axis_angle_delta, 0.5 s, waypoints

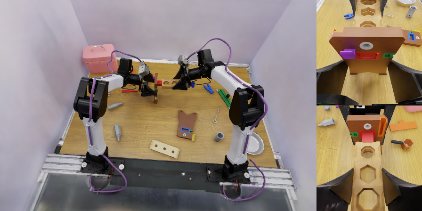R 411 -27 171, -2 93 -36, 100 2 -1, 54. L 409 74 133, 2 -99 -17, -100 -2 1, 82. Camera -171 36 843, 54 2 -84, 6 -100 2

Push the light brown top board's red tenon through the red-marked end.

right position: 0.2 2.5 -0.1; rotation: 0.84 0.18 0.52 1.3; gripper: 1.3
left position: 0.0 0.1 -0.1; rotation: 0.43 0.57 0.70 0.3; gripper: 4.1
